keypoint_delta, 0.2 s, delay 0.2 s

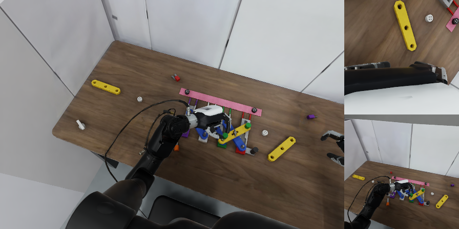R 536 672 206, -25 94 24, -26 -31 91, 43, tips -48 127 170, -44 186 167, -39 122 101, -55 121 97, -76 122 92. L 198 719 271, 55 62 -56, 77 -10 63, 17, tips 28 138 174, 26 172 173, 27 120 107, 46 120 106, 67 124 106. Camera 807, 0 90 44, 100 0 0

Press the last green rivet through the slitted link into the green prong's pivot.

R500500500501501496499499504t500500500 L499509500487501490514498512t500500500i500500500
